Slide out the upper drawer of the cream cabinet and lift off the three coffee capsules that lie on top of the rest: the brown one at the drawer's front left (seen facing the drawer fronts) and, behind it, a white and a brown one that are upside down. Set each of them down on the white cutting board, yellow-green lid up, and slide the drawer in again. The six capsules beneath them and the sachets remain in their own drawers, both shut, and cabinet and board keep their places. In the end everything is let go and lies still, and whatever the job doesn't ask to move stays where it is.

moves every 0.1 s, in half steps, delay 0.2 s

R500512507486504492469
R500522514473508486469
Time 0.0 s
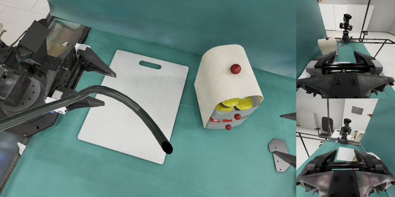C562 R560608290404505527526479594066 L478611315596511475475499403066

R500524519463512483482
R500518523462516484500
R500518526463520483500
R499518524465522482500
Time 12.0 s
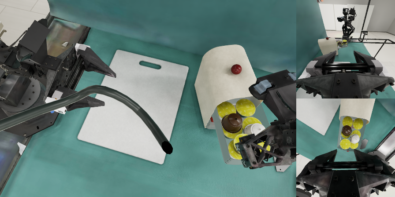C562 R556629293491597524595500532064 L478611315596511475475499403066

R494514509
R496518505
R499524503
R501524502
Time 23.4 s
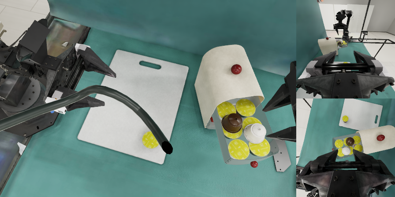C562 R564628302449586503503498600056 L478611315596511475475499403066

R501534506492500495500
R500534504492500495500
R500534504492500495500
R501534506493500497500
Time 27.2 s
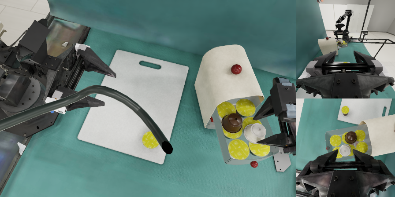C562 R565644303450587500502501600056 L478611315596511475475499403066

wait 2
R502500499500500500475
R500498500500502500475
R500498500500502500486
R500498500500500500492
R500500500500500500492
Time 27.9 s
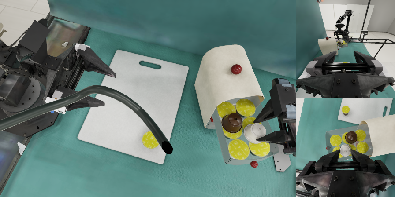C562 R565644303450587500502501600041 L478611315596511475475499403066

R500500500500500500492
R497478499 L506494499
R493458497 L513490494
R490446495513504513490 L517484494501500497500
R490444492526506526490 L521474492
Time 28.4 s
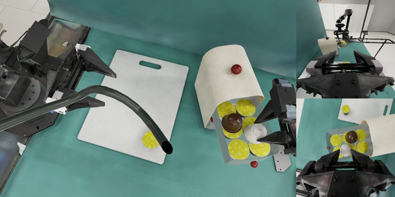C562 R565642302451587499502502600041 L479612315596512475475499403066

R493446488532506532490 L520472490499502494500
R495452484530506533490 L520472490499502494500
R486452485527506535490 L519472488500502493500
R479450489526504538490 L520470490
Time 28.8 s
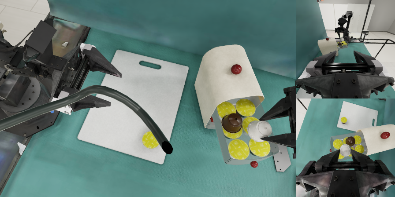C562 R564632300437577514507487599041 L482610314596511475475499403066

R468452494523504540490 L519470488
R461454498521506541490 L519470488
R448456504516508542490 L519472488
R438454506515506543490 L519472486499502494500
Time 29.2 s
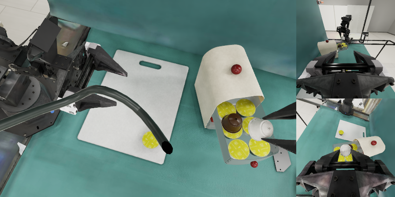C562 R559624298422557526514476596041 L485607313596510475475499403066

R430456508512506542490 L518472487500502493500
R425456512509506541490 L518470487500502493500
R447468509506504529490 L513476490
R446466508505504530490 L513474490
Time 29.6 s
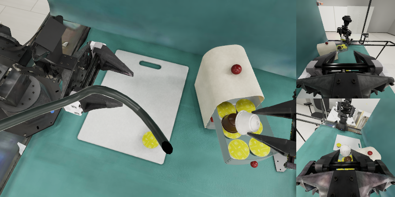C562 R548616299411533532524474594041 L489605312596509475475500403066

R436458511503504536490 L514474489
R449462508505502530490 L511474491
R444456509504500533490 L510474489499502494500
R435448510504498540490 L513472490500502493500
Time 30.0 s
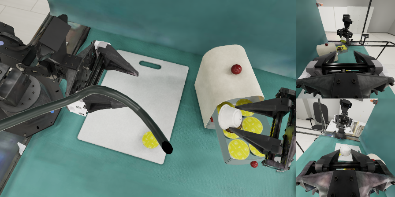C562 R539612300408517534530478593041 L491603311597508475475500403066

R449458506505498530490 L510476489499502494500
R448456504506496532490 L510474489501502494500
R439448505504496540490 L513470490500502496500
R432444507504494547490 L516470488499502494500
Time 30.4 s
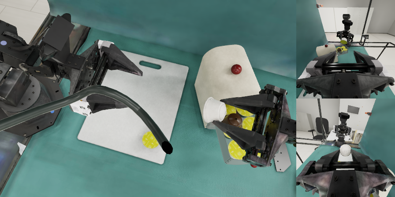C562 R531607301406501534533483593041 L493602310597507475475501403066

R435444505504492547490 L516472488499504494500
R457458503504494533490 L510474489499504494500
R463462502504494528490 L509472492501502494500
R463462502502492529490 L510472494
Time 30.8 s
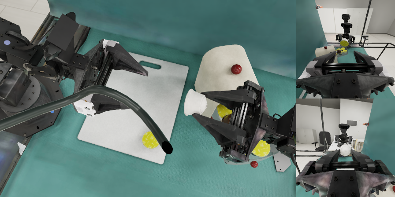C562 R521601302407478531533490594041 L496600309596506474474501404066

R466462502502492529490 L510474494
R476470503502494522490 L507478496
R483472506503496520490 L504480495
R485472507503496520490 L504480495
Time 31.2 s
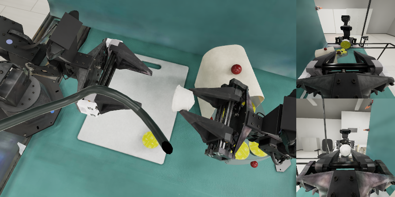C562 R515598302410466527530495595041 L498598308596506474474501403066

R487470506504498518490 L504480495499500494500
R486472508503498517490 L504478495499500494500
R489472509503498517490 L503478493
R489476509502496518490 L503476493
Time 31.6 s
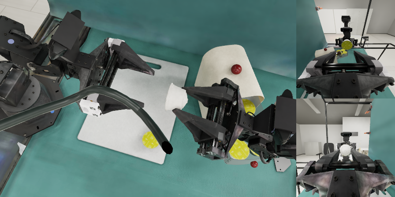C562 R512596302412458524528497596041 L499598308597506475475501403066

R492474510502498515490 L502478492
R496478509502500511490 L500480493
R501482509501500506490 L497484492
R504484510 L497484495
